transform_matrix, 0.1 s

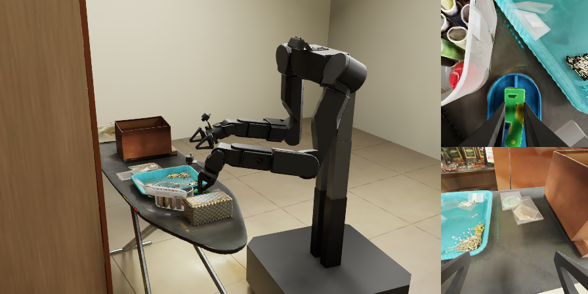R 449 -239 107, 93 -2 -36, -3 -100 -2, 99. L 529 94 44, 38 -21 -90, -50 -87 -1, 21. Camera 1033 1686 823, -32 -88 -34, -94 34 0
right matrix: 0.357 -0.029 0.934 0.449 -0.028 -0.999 -0.020 -0.239 0.934 -0.019 -0.358 0.107; gripper: 0.099
left matrix: 0.778 -0.500 0.380 0.529 -0.456 -0.866 -0.207 0.094 0.432 -0.012 -0.902 0.044; gripper: 0.021

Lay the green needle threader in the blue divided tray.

left matrix: 0.789 -0.501 0.356 0.529 -0.456 -0.865 -0.207 0.095 0.412 0.001 -0.911 0.035; gripper: 0.017
